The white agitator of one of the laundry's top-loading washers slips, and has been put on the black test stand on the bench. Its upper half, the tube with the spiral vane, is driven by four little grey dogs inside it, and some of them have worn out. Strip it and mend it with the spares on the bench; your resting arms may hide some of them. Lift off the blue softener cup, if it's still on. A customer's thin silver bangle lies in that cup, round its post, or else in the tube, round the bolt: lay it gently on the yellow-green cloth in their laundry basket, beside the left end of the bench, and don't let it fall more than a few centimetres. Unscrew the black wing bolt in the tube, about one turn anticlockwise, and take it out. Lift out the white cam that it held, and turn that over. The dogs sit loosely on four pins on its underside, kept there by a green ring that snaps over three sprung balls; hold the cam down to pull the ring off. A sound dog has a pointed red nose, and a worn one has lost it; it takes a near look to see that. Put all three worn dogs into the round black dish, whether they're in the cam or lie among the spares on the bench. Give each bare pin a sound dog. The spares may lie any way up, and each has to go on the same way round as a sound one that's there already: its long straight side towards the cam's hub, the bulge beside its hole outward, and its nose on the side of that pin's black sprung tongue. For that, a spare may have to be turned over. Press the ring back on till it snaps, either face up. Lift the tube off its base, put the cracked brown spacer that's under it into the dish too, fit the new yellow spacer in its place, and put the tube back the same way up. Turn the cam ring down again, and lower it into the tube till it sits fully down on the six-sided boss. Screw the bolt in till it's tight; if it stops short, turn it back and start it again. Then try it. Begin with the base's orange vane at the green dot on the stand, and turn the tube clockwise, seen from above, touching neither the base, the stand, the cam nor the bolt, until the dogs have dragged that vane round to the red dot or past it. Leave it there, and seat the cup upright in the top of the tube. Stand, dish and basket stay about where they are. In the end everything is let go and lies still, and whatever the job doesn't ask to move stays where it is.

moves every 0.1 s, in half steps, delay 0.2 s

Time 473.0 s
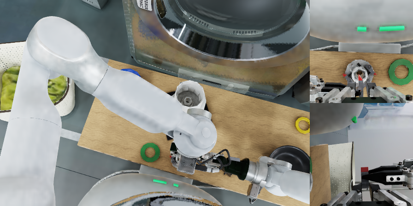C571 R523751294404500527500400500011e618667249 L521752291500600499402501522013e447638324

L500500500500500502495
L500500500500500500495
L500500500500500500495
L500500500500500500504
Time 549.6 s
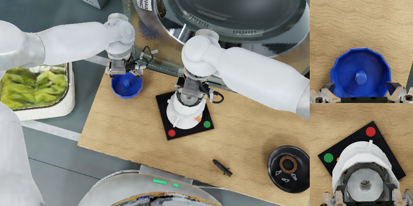C571 R527744338500600500404500526056e592632286 L472767364501600500400501501082e416636319

hold
hold
hold
hold
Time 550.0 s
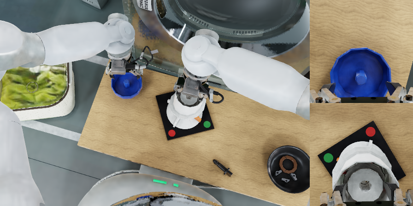C571 R527744338500600500404500526061e592631286 L472767364501600500400501501082e416636319

R502460498
R503420495500502502500
R507420494505510505500
R513444485508516507500
R522474469506522511500
R525488464509528514500
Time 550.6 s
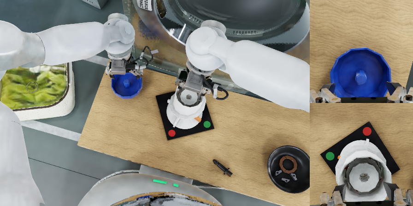C571 R528732337498600502405497531061e597626283 L472767364501600500400501501082e416636319

R528500459510532516500
R527502457508530519500
R529502457508530519500
R530502459508532519500
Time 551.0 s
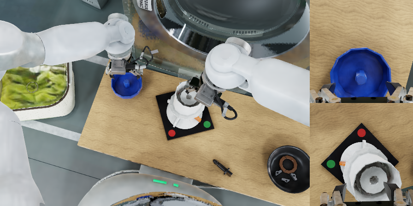C571 R532730331489599511414485550061e610626273 L472767364501600500400501501082e416636319

R525502458506530519500
R527502457505530521500
R527502457505530521500
R529504457505530521500
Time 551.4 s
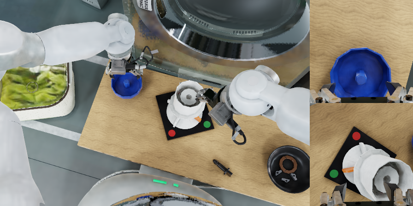C571 R537730324479596520431471566061e622629259 L472767364501600500400501501082e416636319

R528506459503530522500
R530510459501530524500
R528518459501530524500e531530399
R530526459501530524500
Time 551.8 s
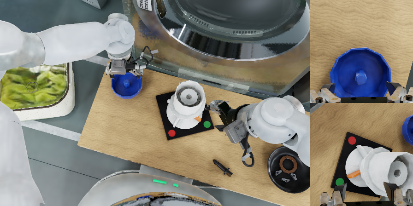C571 R542732317469591529452459577061e631634241 L472767364501600500400501501082e416636319

R530530459501530524500
R532536458499530525500
R529540455498528527500
R531542456498526527500
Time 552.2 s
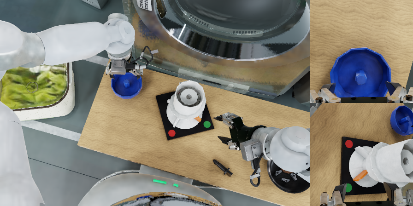C571 R547737310461584538477451584061e636638222 L472767364501600500400501501082e416636319

R534542458495526526500
R536542459495526526500
R534542460496526528500
R536544457494526528500
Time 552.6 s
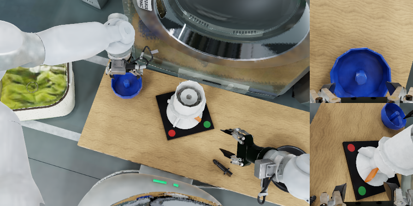C571 R551744302452575546503449586061e636639209 L472767364501600500400501501082e416636319

R536544457494524528500
R536544459494522530500
R536546457492522530500
R536548459492520528500
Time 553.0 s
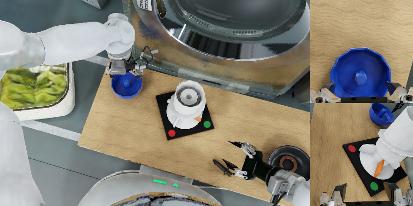C571 R556751295444564553529455585061e636639203 L472767364501600500400501501082e416636319

R534546460492518528500
R530544461492518530500
R530544461492518530500
R528546459490516531500
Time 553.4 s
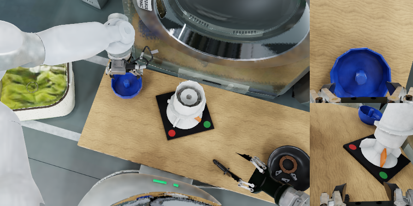C571 R562759287439553559550468581061e636642203 L472767364501600500400501501082e416636319

R527544463490512529500
R521540467493508524500e491544506
R517532474494508520500e485552460
R513524487497506515500
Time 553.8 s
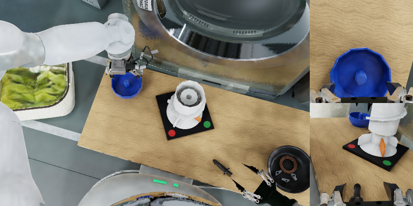C571 R567767280435543563564486576061e635649205 L472767364501600500400501501082e416636319

R519510510502506510500
R521504520504506507500
R515502511504506507500
R510504506501504506500
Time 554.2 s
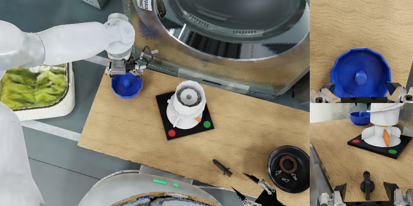C571 R569773275432539563567496574061e631658196 L472767364501600500400501501082e416636319

R510504508501504506500
R509506504501504506500e479530468
R506508499501504506500
R506500509
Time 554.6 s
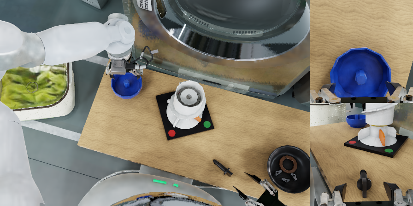C571 R570774274432536564568499573061e627664190 L472767364501600500400501501082e416636319

R504498507
hold
hold
hold
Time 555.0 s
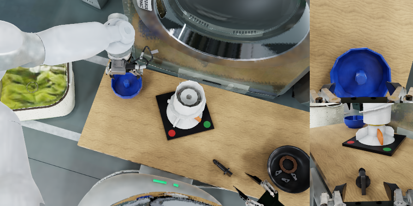C571 R571775275433534566570500572061e625667187 L472767364501600500400501501082e416636319

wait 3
R488512511500498500466
R480522519500498500466
R478522521500498500476
R483518516500498500493
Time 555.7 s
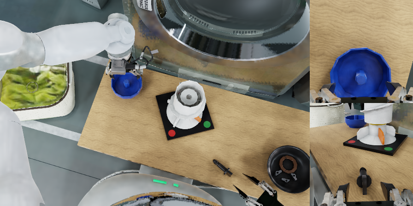C571 R570776276432534565569500572042e624669187 L472767364501600500400501501082e416636319

R487516513e479528488
R488514509e478526484
R493510514
R495508513
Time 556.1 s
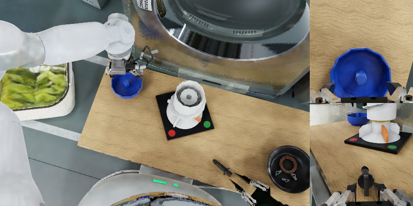C571 R566780278431534564568500573027e621674187 L472767364501600500400501501082e416636319

R492510510
R492510510
R495508507e483518487
R498504502e484514485
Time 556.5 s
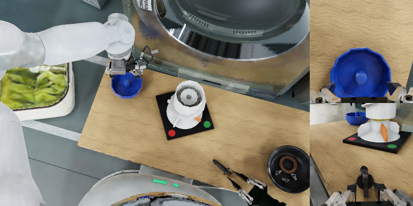C571 R564782280431534565569500573027e619677186 L472767364501600500400501501082e416636319

R504500507
R503500503
hold
R500500500500498498494
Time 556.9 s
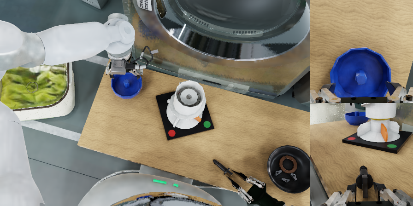C571 R564782281431533565569500573027e617679185 L472767364501600500400501501082e416636319

R500500500500500500494
R500498502500500500488
R500498502500500500488
R500500500500500500489
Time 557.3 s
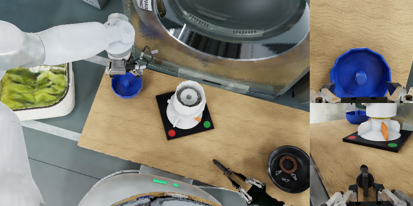C571 R564783281431534564568500573021e617679185 L472767364501600500400501501082e416636319

R500500500500500500492
R500500500500500500494
R500500500500500500495
R500500500500500500495
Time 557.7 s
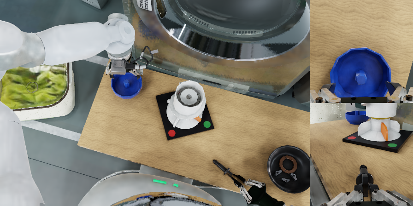C571 R564783281431534564568500573008e617679185 L472767364501600500400501501082e416636319

R500500500500500500495
R500500500500500500504
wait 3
R498466502501498496500
R498432502505496493500
R497430507511492485500
R495452507516488478500
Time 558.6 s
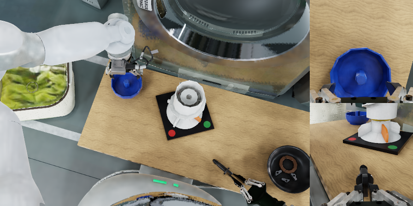C571 R564779281432535564568498573008e619676184 L472767364501600500400501501082e416636319

R490464510519486475500e507478484
R490472512519486473500e502486483
R492472520521486473500
R494472520521484473500
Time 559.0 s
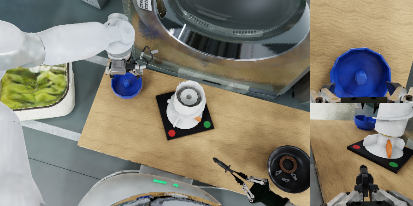C571 R563770282432539562559479578008e623668182 L472767364501600500400501501082e416636319

R493476514521484473500
R492476512521484473500
R490476512519484475500
R491476514519482475500
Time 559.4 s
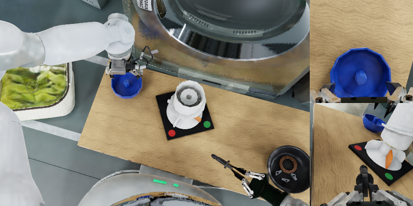C571 R561766285433544560543457579008e624664181 L472767364501600500400501501082e416636319

R491476514519482473500
R492474518521482473500
R490472519521480475500
R492474518519480475500
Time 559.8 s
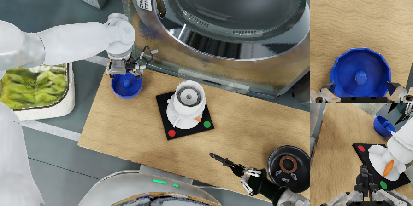C571 R560762287435549557522440577008e626661181 L472767364501600500400501501082e416636319

R492472518519480473500
R491472516519480475500
R489472517519480475500
R491476516519478475500
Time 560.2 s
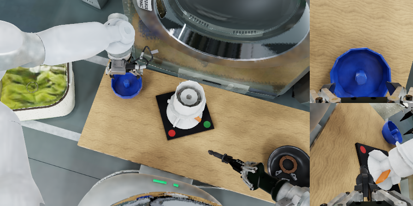C571 R558758290436554554498428569008e627658183 L472767364501600500400501501082e416636319

R489474515519476475500
R491474514517478476500
R489474517517478476500
R489474517517476476500
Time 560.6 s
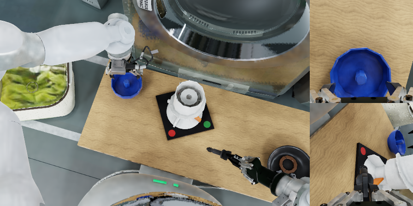C571 R556754293438559552473422557008e629656184 L472767364501600500400501501082e416636319

R489474517518476478500
R489474515518476478500
R489474515515476476500
R489472515516474478500
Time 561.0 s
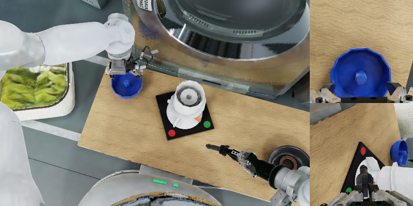C571 R555749296440564549451423540008e629656186 L472767364501600500400501501082e416636319

R487472515516472478500
R487476515516474478500
R483474516516474480500
R485474514514472481500
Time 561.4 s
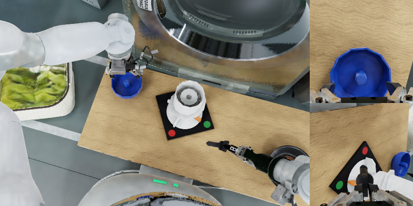C571 R554744299443569545432430521008e630656188 L472767364501600500400501501082e416636319

R485474516514472481500
R485474516514472481500
R483474514514472481500e507500533
R483474516512472481500e508496537
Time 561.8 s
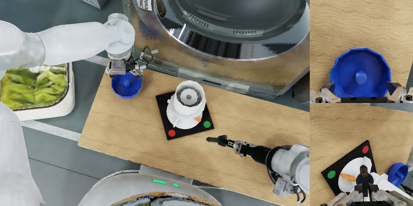C571 R552740302446573541419441498008e630658192 L472767364501600500400501501082e416636319

R483478508510470481500
R482478512513468483500
R479476515513468483500
R480476519511470483500e516466562
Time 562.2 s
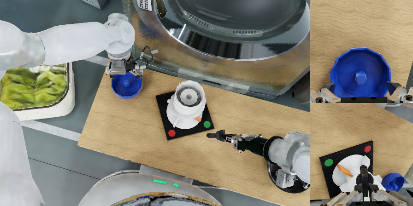C571 R550735305449578537414455476008e631658199 L472767364501600500400501501082e416636319

R479478515508468482500
R483488508508468480500
R483492508506466480500
R482490510506466482500
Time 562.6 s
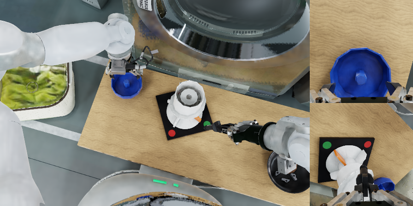C571 R546728311452581533417470453008e634653211 L472767364501600500400501501082e416636319

R484490512506466482500
R482490512504466483500e496438575
R483486516504466483500
R483486516504466483500
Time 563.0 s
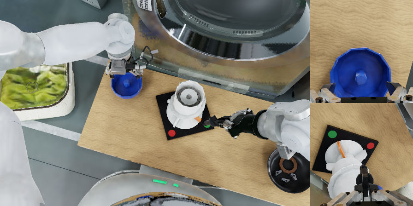C571 R543724314455585527428484433008e635641225 L472767364501600500400501501082e416636319

R483484518505464485500
R482482522505464485500
R483478526505466485500
R481476527505464485500e466424569
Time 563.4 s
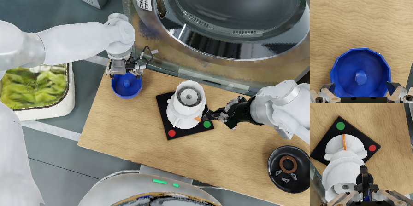C571 R540720318459589520446494416008e632630238 L472767364501600500400501501082e416636319

R481480527505464487500e460414570
R485486524503464485500
R485496524501464485500
R479494533503464487500
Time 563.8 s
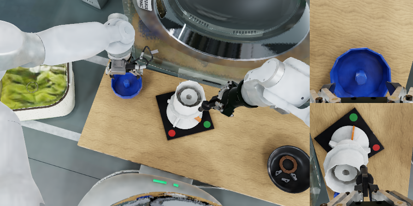C571 R536715323464592514469502405008e626618251 L472767364501600500400501501082e416636319

R477500536501464487500e435444569
R476502538501464487500e429446569
R482506539501464485500
R479506535499462488500
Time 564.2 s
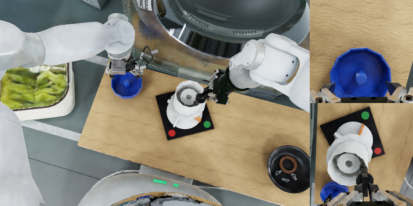C571 R532713329469595507495506400008e616609263 L472767364501600500400501501082e416636319

R478506538500462490500
R479510535500464490500
R485522524498466492500
R491528514496470493500
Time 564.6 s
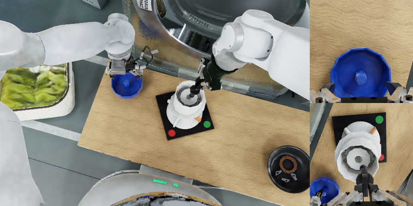C571 R528714335475597499523505403008e603605274 L472767364501600500400501501082e416636319

R497524507497480495500
R497518505499484496500
R500518502497486497500
R500518500497488497500
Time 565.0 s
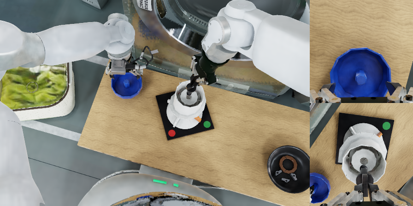C571 R526718338480598494541503409008e595606281 L472767364501600500400501501082e416636319

R500518500500488498500
R502518498498488498500e496522509
R502518498497488497500e496524509
R496508501500494500500
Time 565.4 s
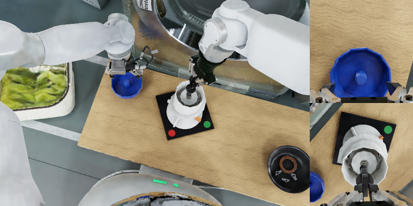C571 R526722338482598491550501413008e593608283 L472767364501600500400501501082e416636319

R494500501
hold
hold
hold
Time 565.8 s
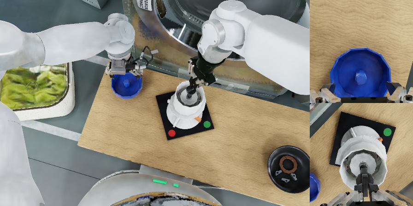C571 R526723338483598490553500415008e593610284 L472767364501600500400501501082e416636319

R498504500
R500508500
R500508500
R500508500
R500508500
R502510502
R502508502500514498500
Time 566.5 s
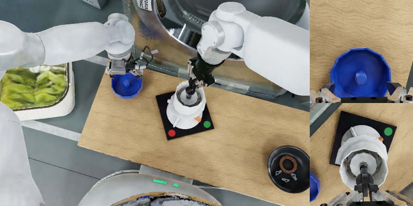C571 R526724338483598490553500415008e593611284 L472767364501600500400501501082e416636319

R500506502500530498500
R500506498498534500500
R502506498498534502500e524516489
R500506498500534500500e524518489
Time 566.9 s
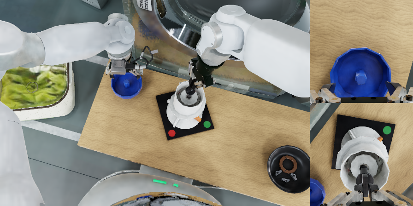C571 R526726339482598492541500409008e594612284 L472767364501600500400501501082e416636319

R498504498500534500500
R496502499500534502500
R500504498500534502500
R500504498498534500500
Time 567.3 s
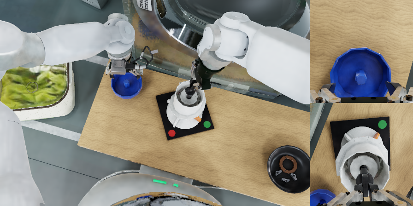C571 R526727339481598497516500401008e598615282 L472767364501600500400501501082e416636319

R500504498498534500500
R498502498500520500500e503494497
Re498486498
hold
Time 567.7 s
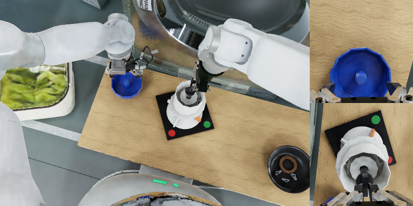C571 R526728339480598501493500400008e601617280 L472767364501600500400501501082e416636319

hold
R500504500500512500500
R500510500500524500500
R500520498500520500500
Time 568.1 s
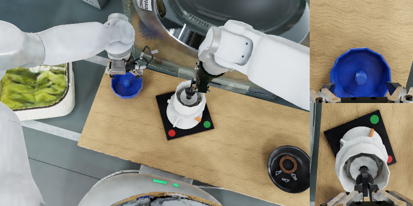C571 R526728339481598502490500401008e601616280 L472767364501600500400501501082e416636319

R500524498500512502500e489486506
R500526498500508502500e480472511
R506524499500506498500
R503522497
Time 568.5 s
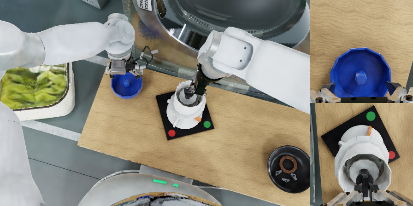C571 R526732339480598505477500403008e601618280 L472767364501600500400501501082e416636319

R502512500e481482508
R500510500500518498500e485480505
R502510502500532498500
R502512500500536498500
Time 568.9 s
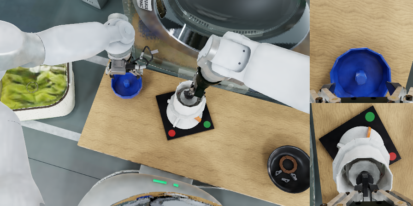C571 R526735339480598505472500404008e599616281 L472767364501600500400501501082e416636319

R502510500500538500500e503506497
R502508500500538500500e496490501
R503510497500536498500
R502508498500520498500
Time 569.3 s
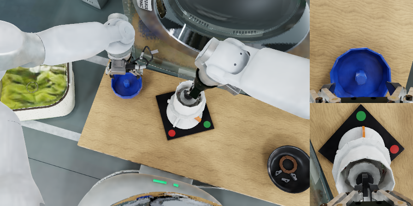C571 R526737339483598510447499415008e600617281 L472767364501600500400501501082e416636319

R502506498
R503506497
R503506497
R503506497
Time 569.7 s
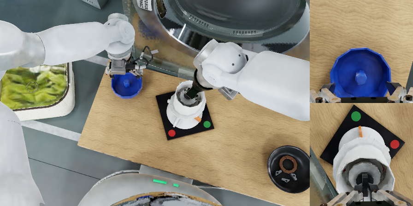C571 R526737339485598512438500422008e599617281 L472767364501600500400501501082e416636319

R503506497
R503506497
R503506497
R503506497
R503506497
R503506497
R503506497
R503506497
R503504497500516500500
R503500497500532500500
R503502497500536500500e489480505
R503502497500536500500e479468509
R503504497500534498500
R503502497500534498500
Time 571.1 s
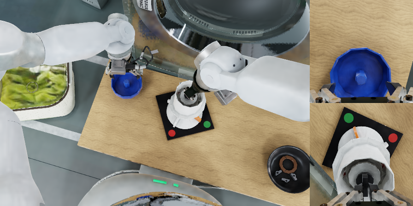C571 R526737339487598516421499438008e599616281 L472767364501600500400501501082e416636319

R503502497500536498500e479482509
R502502498500536498500e478482511
R502502498500534498500
R502502498500534500500
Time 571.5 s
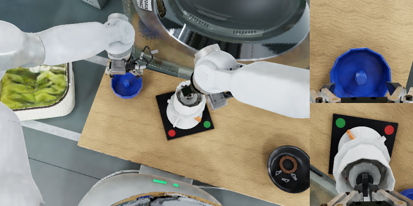C571 R527737340492598519408499462008e596613283 L472767364501600500400501501082e416636319

R502502498498536500500
R502502498498536498500
R500502498500536498500e499528506
R500502498500536500500e505534503
